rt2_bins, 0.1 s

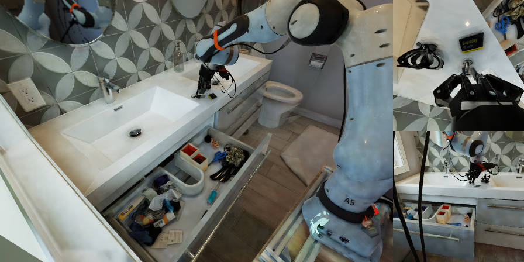R 729 -87 17, 22 21 -95, -79 61 -4, 22. Camera 59 527 524, 57 -51 -64, -67 -75 0

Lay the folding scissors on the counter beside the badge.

0 128 128 128 127 128 128 149
